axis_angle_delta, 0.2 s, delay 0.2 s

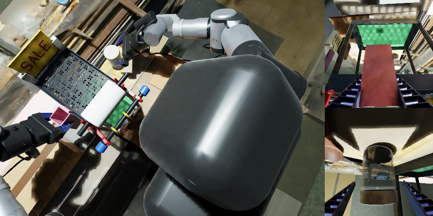R 529 -232 71, 56 36 -75, -52 85 2, 100. L 462 131 255, -9 -53 -85, 100 -7 -7, 54. Camera 113 25 950, 10 -16 -98, -86 -51 0

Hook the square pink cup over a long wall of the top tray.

right position: 0.0 0.0 0.0; rotation: -0.87 -0.47 -0.12 0.1; gripper: 10.1
left position: -0.1 0.1 -0.9; rotation: 0.42 0.14 -0.89 0.2; gripper: 1.4
